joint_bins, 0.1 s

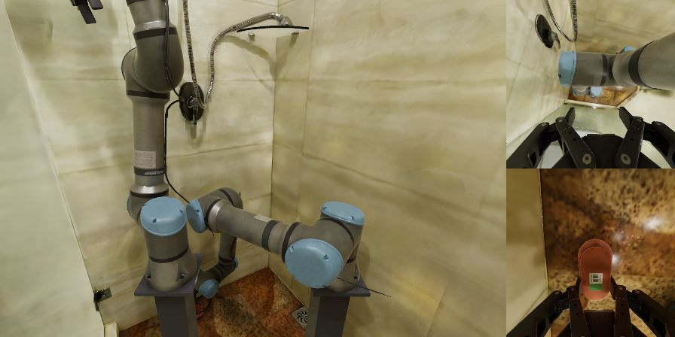R joints 141 6 75 -174 -81 103, 245 317 29, -8 11 -99, -79 -62 0, 53. L joints 40 -83 -19 -182 97 176, 41 357 1245, 6 -28 -96, -74 -66 15, 87. Camera -564 5 1112, 94 -1 -35, 0 -100 1

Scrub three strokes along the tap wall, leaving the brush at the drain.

127 128 129 128 127 127 37 128 128 128 128 128 128 255
